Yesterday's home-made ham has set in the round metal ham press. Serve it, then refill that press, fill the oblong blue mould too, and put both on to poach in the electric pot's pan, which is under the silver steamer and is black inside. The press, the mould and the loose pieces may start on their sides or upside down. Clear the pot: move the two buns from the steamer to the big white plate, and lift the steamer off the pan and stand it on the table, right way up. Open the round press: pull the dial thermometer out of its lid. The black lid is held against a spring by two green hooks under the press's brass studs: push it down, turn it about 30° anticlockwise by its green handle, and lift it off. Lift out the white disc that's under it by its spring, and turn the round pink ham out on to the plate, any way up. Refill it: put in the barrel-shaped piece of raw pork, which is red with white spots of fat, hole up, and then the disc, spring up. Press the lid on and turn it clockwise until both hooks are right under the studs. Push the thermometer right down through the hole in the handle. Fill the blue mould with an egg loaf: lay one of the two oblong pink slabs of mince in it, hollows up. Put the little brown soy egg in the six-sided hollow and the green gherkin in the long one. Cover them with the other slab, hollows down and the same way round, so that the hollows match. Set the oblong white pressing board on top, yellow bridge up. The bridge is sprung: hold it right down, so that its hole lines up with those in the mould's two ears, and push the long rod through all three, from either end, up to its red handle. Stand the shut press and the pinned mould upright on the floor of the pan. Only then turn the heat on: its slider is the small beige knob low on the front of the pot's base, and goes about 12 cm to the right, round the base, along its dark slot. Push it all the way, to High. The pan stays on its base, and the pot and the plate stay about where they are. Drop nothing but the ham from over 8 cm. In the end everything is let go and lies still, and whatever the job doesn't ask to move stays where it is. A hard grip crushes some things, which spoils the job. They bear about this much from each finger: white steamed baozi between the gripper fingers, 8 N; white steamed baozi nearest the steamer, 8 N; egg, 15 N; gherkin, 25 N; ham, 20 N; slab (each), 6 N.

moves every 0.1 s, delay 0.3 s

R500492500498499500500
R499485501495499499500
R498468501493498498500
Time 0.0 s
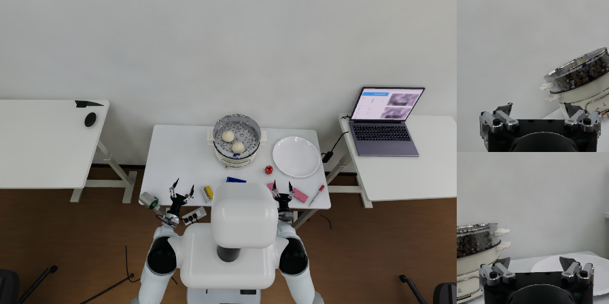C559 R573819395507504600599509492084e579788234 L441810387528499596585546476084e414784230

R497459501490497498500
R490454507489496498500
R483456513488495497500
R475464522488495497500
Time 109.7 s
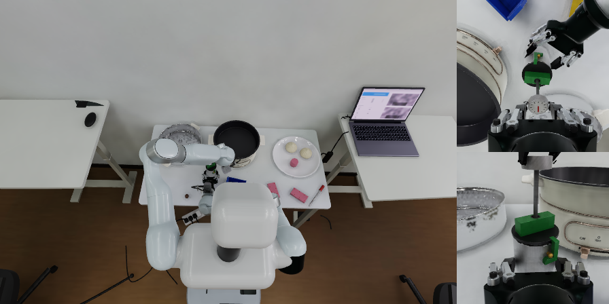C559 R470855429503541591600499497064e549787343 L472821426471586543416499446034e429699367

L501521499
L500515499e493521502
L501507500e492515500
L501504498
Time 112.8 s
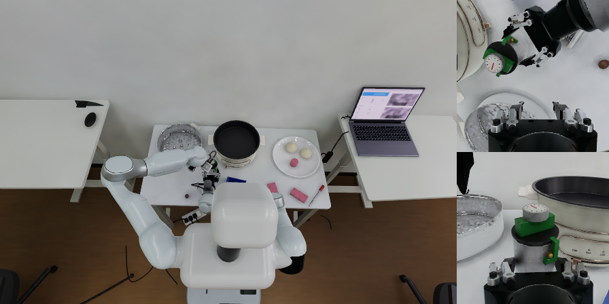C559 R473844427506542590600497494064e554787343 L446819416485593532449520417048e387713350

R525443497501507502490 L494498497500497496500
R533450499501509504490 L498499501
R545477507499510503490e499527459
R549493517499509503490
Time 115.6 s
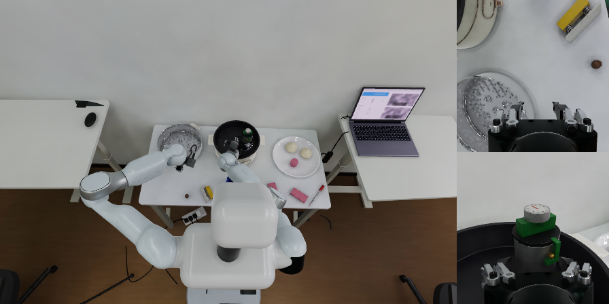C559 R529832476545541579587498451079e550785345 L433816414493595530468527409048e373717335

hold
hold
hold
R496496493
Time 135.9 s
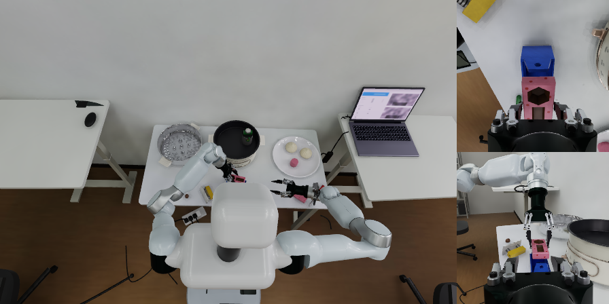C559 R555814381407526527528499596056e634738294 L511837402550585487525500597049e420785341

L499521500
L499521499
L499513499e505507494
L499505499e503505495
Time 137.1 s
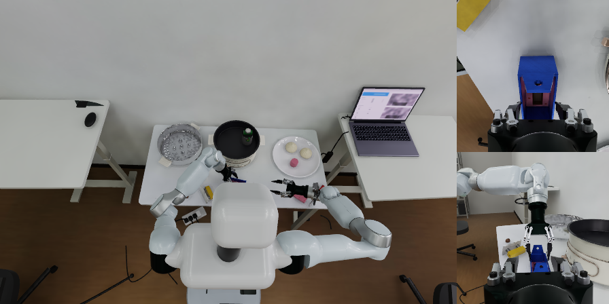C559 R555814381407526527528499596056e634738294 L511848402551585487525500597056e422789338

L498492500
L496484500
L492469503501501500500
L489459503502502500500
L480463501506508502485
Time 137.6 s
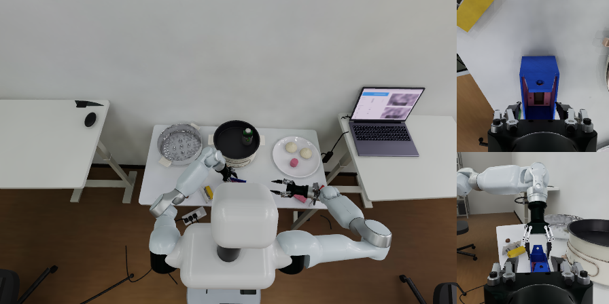C559 R555814381407526527528499596056e634738294 L510847401551585486525500597056e421788338

L473473495509514504485
L468484492509517506490
L470487490509518506500
L469491491509517506500
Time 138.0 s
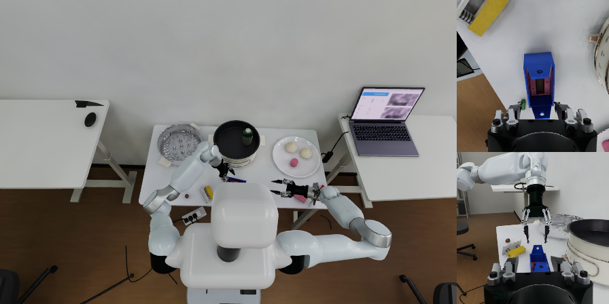C559 R555814381407526527528499596056e634738294 L502832400547587487536495593044e412781341

L469493490509517505500
L468495489509517505500
L468496489509517506500
L468498490509517506500
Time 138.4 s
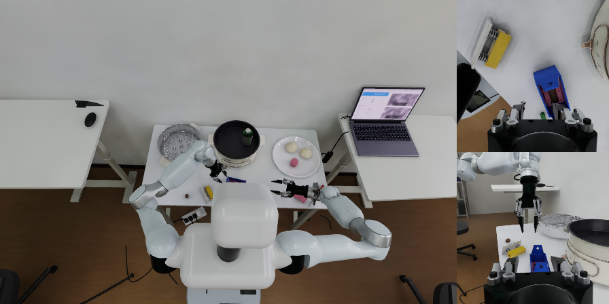C559 R555814381407526527528499596056e634738294 L489829397536592488559487580042e399771342

L468499490509518505500
L467499489509517505500
L468499489509517505500
L469500488508517505500
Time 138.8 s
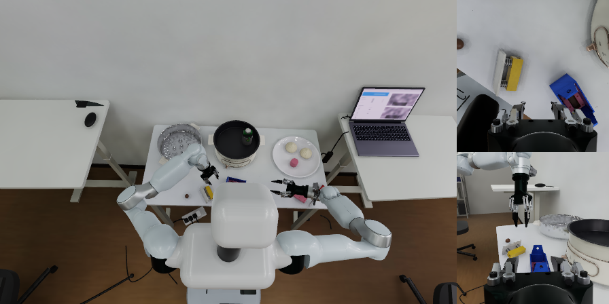C559 R555814381407526527528499596056e634738294 L475828393526596492578483560042e389764338

L469501488508517505500e474476483
L470503488508517505500e473473482
L468503489509517506500
L471506489508517505500
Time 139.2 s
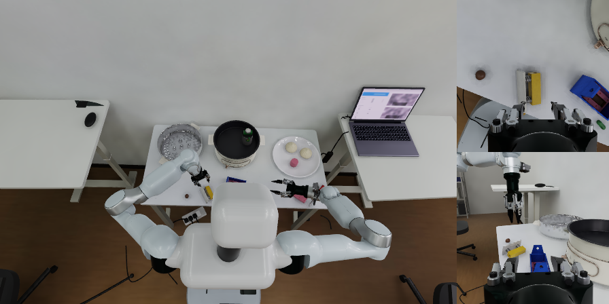C559 R555814381407526527528499596056e634738294 L462828389519598499591483537042e379759331

L472509487508517505500
L473514488508517505500e481479477
L475517487507517505500e483478479
L475520489507517506500
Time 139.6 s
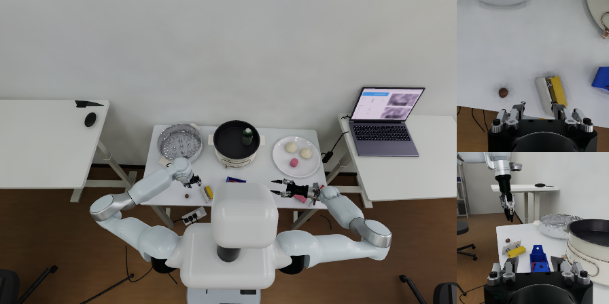C559 R555814381407526527528499596056e634738294 L449830386512599510599487511042e370750322

L478523489508517505500
L481527488506515505500
L482527488505513504500
L492523494502508502500e497492498
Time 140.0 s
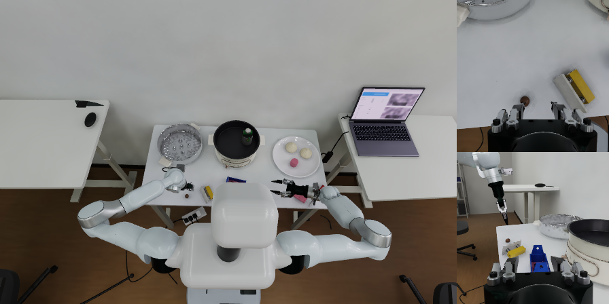C559 R555814381407526527528499596056e634738294 L440837384508598519599494487042e364745315

L496520496e501495508
L500509504
L499503502
hold
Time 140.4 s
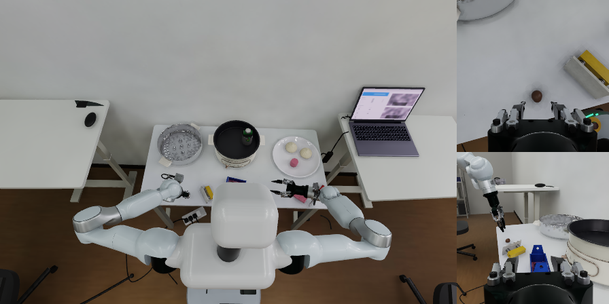C559 R555814381407526527528499596056e634738294 L434847380507597524596500472042e362743309

hold
L501508503
L501516505
L501526504
L501532505
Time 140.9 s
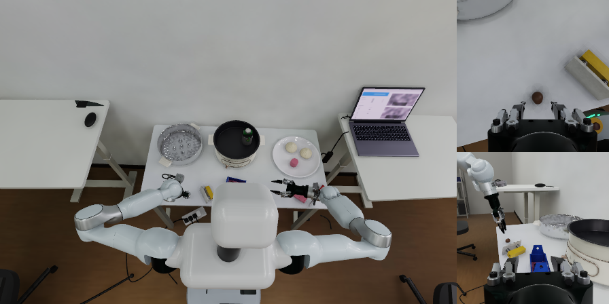C559 R555814381407526527528499596056e634738294 L434849381507597524596500472042e363744311

L500526503e506503515
L499518502e504497514
L498507503500500501479
L499503501500500500479
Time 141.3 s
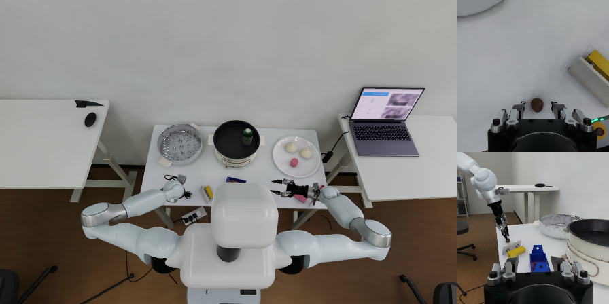C559 R555814381407526527528499596056e634738294 L435858384507597524596500472042e365747315

L499500501501500500486
Le500495503
Le500495504
hold
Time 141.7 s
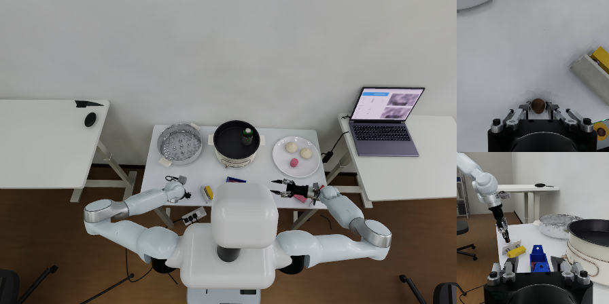C559 R555814381407526527528499596056e634738294 L435861384507597524596500472024e366747318

hold
hold
L501492499
L500484500
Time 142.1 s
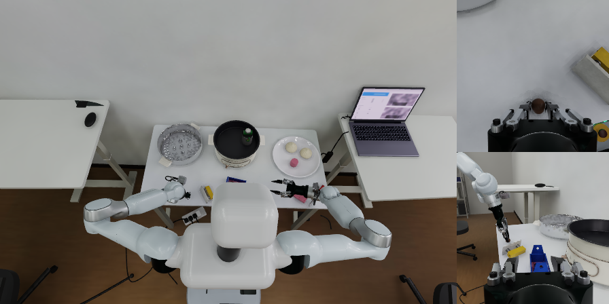C559 R555814381407526527528499596056e634738294 L435862384507597524596501472024e366745318

L500468502500502500500
L501456502500504500500
L503447505501512500500e491463496
L505444504501519499500e495436507
L510448508502522500500
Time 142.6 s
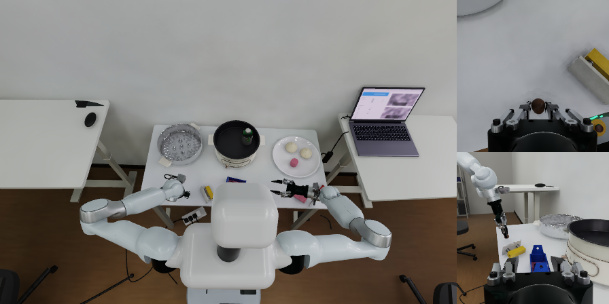C559 R555814381407526527528499596056e634738294 L435853383507597523595500470024e365740318

L514451509502525502500e516416528
L527463513502526502500e525435536
L535476517502525502500
L544491516501523501500
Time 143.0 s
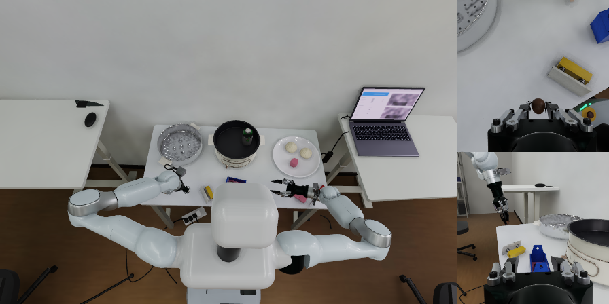C559 R555814381407526527528499596056e634738294 L440833384515597520584498446024e365720322

L547497518501521501500
L550499518500520500500e547480546
L550500518500520500500e552479543
L546500521502521501500
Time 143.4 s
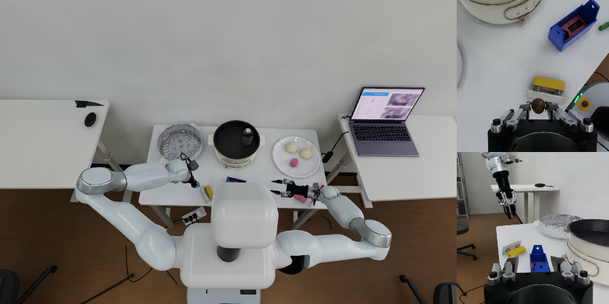C559 R555814381407526527528499596056e634738294 L457825389520597515559500419024e377704338

L547500520502521501500
L549501519501521500500e557490530
L551501520501521500500e561490527
L542509521502522501500
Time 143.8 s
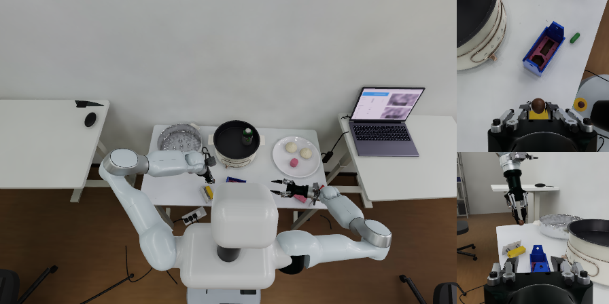C559 R555814381407526527528499596056e634738294 L479825394524597507530500405024e397698354

L540517520501523501500
L523532513500520501500
L510540510501518500500
L498535505500510501500e502535508
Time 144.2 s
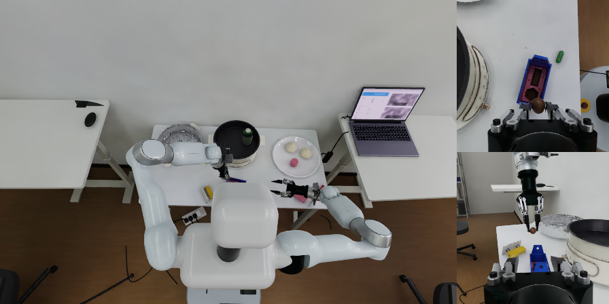C559 R555814381407526527528499596056e634738294 L502829400526597497492499400024e421699365

L498522503500503501500e492529504
L501508503
L500501502
L498499503
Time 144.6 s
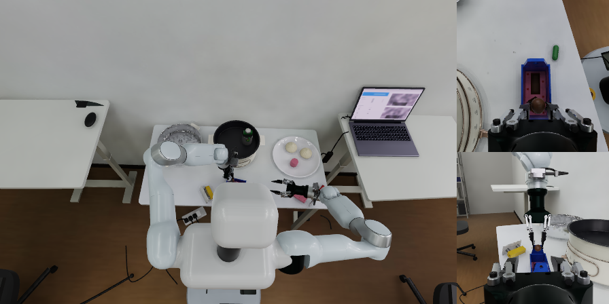C559 R555814381407526527528499596056e634738294 L504841402524597494475500403024e429708369

L498499503
L498499503
L498499503
L498499502
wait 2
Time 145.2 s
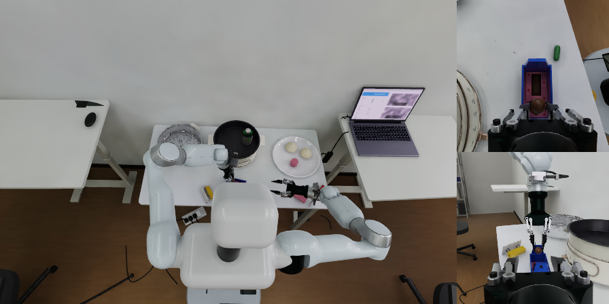C559 R555814381407526527528499596056e634738294 L505842402525597493475500403024e428712370

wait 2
L499508500500501500500
L499516500
L499515498
L501508498e492516500
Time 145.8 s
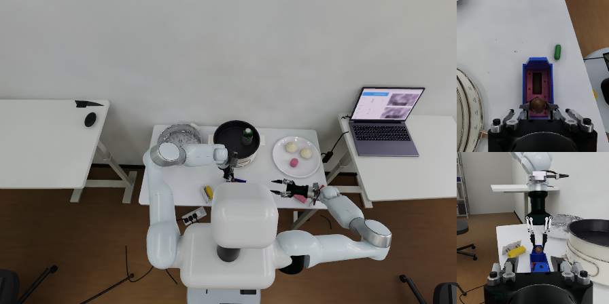C559 R555814381407526527528499596056e634738294 L504842403525597494475500403024e428712370

L501509500e490519499
L503514499
L502520498
L502522500
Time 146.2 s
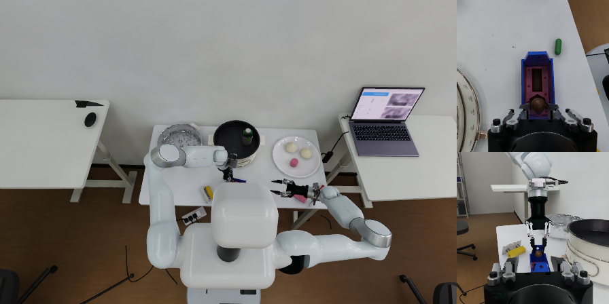C559 R555814381407526527528499596056e634738294 L504847403524597494474501403024e427717370

L501514499e497517499
L500505499e495511499
L503499500
hold
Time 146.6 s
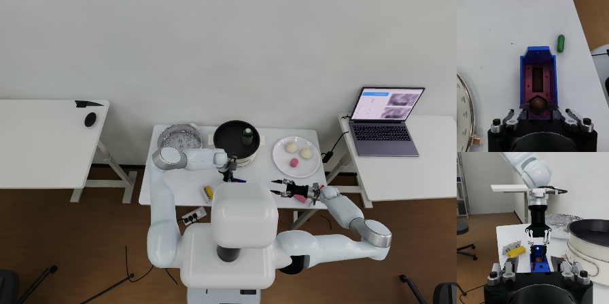C559 R555814381407526527528499596056e634738294 L504854403524597494474500403024e427723370

hold
L501500500500501500506
L501500499500501500506
hold
Le497503499
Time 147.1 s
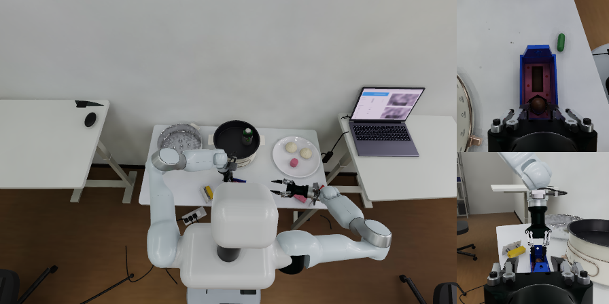C559 R555814381407526527528499596056e634738294 L504854403524597494474500403025e426725370

Le497503499
hold
hold
hold
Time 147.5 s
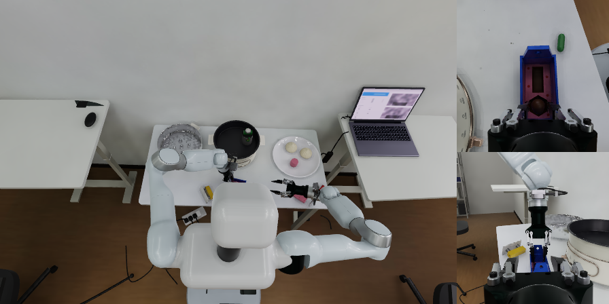C559 R555814381407526527528499596056e634738294 L504854403524597494474500403029e426725370

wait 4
R497503500499500497476 L499493500
R495506500498500493476 L498485501
R490508500496500488483 L497470503
R487510501495501484495 L495460503e481479495
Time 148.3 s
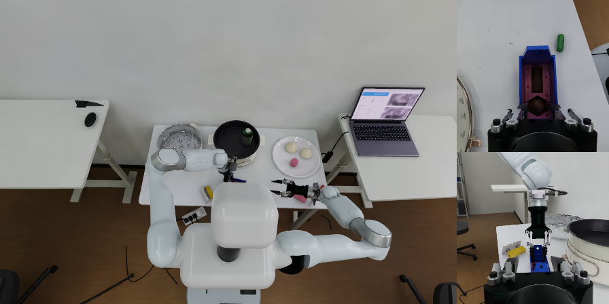C559 R555814381408527527528499596053e634738294 L504854402524597493474500404029e425725370

R484508501496501484500 L484453501e470474490
R484507501496500484500 L474451498
R484509501496500483500 L461455497
R483508502496500483500 L455460496
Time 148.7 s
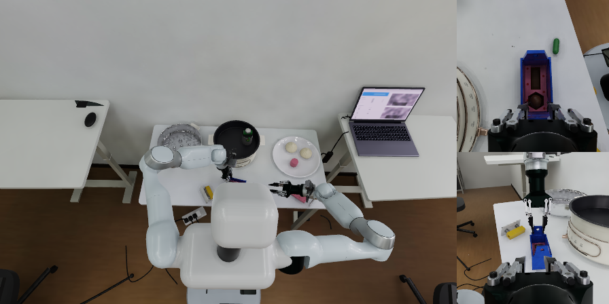C559 R552821382415546526530501595033e635735293 L501842403524597493474500403029e419718368

R481508501496499484500 L447470494
R479508502496499484500 L444476494
R479509502496499484500 L441483493
R477508502496499484500 L441487493e457498465
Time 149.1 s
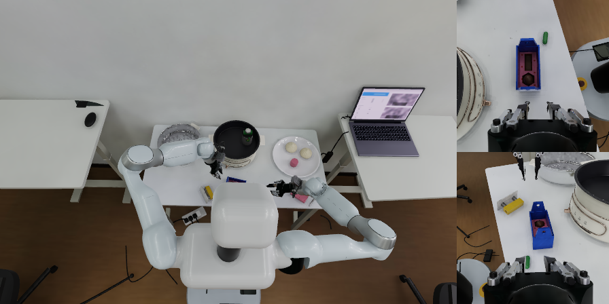C559 R548828382432570522532502595033e635735295 L484825401524597493474500403029e403707360

R477509503496499484500 L441489493e459503464
R475509502496499484500 L443489494
R475510502496499484500 L446492495
R480507505496497482500 L448496495
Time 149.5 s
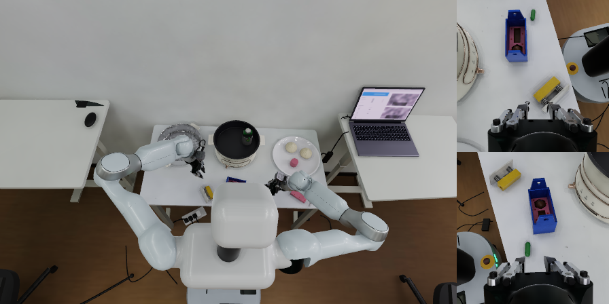C559 R542835382456588515534501594033e631737308 L456818399524597493474500404029e385702346

R488507511496498478500e434408602 L463499497e482507478
R494508514497498474500e412412599 L475499500e487508485
R496508516498496475500e406433579 L491499500
R489510512498495480500 L498499501
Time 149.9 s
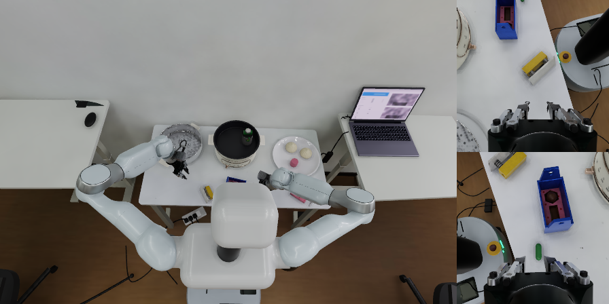C559 R533841379469595507536505593033e622727329 L438816397524597493474500404029e375703335

R491515505499497489500 L501500501
R495517502500497496500
R500512498e481496508
R501505498e485492505
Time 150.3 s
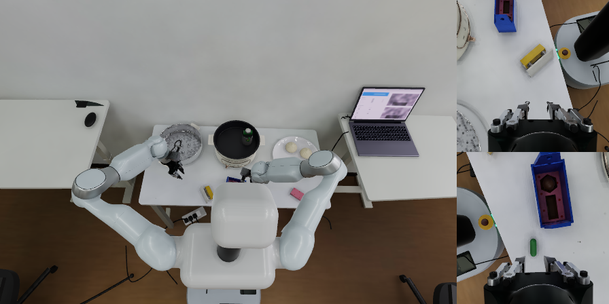C559 R530847383499600501536499593033e592705358 L433816396524597493474500403029e372705332

hold
hold
hold
hold
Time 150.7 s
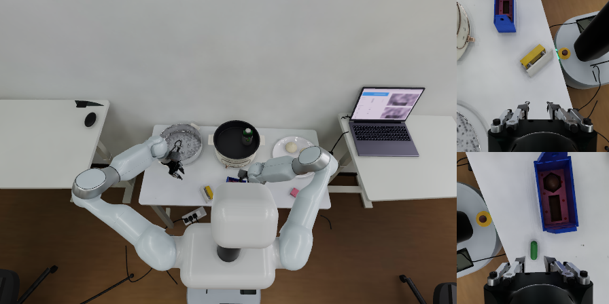C559 R530850383499600501536500593033e585705361 L434816396524597493474500403029e372705332

R500508500
R500516500
R501527497e480510510
R501533496500501500500e475513512
R502528497
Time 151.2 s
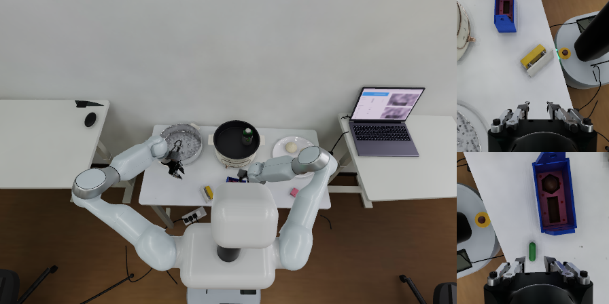C559 R530853384499600501536499593033e583706362 L434816397524597493474500403029e372705332

R501521496
R500511498499500499477e485503505
R501505498499500499477e485496504
R500501500500499499485
